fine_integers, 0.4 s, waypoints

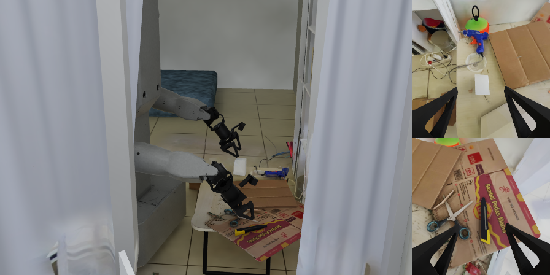R 564 -134 83, 43 39 -81, 66 -75 -1, 89. L 390 353 111, 62 7 -78, 12 -99 0, 89. Camera 963 -1655 940, -32 88 -34, 94 34 0
56356,-13383,8269,-26112,-9865,-8358,8937,38992,35268,11105,-29263,-1770,-10208,8894

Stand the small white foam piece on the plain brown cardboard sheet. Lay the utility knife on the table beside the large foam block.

57144,-13027,6354,-26402,-10163,-7749,8362,39769,35234,9836,-29446,-2045,-9563,8292
